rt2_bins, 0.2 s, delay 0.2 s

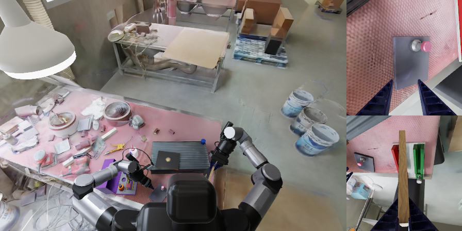R 333 -224 263, -35 37 -86, -44 -88 -20, 13. L 291 166 72, -14 -51 -85, -54 -68 50, 41. Camera -73 43 1234, 66 -3 -75, -2 -100 2

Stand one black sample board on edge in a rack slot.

0 107 134 120 119 139 135 255 128 128 128 128 128 128 150
